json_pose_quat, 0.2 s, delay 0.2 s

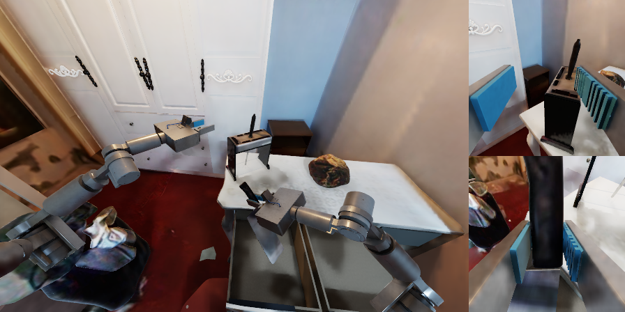R 388 -72 113, 61 60 -52, 71 -70 3, 26. L 583 111 319, 71 -70 -9, -70 -71 0, 55. Base. Camera 58 1 593, 77 0 -63, 0 -100 0
{"right": {"position": [0.388, -0.072, 0.113], "rotation": [0.176, -0.802, -0.343, -0.457], "gripper": 0.026}, "left": {"position": [0.583, 0.111, 0.319], "rotation": [0.255, 0.684, -0.281, 0.623], "gripper": 0.055}, "base": [0.000, 0.000, 0.000]}

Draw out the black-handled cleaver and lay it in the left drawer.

{"right": {"position": [0.346, -0.074, 0.074], "rotation": [0.179, -0.820, -0.359, -0.408], "gripper": 0.000}}
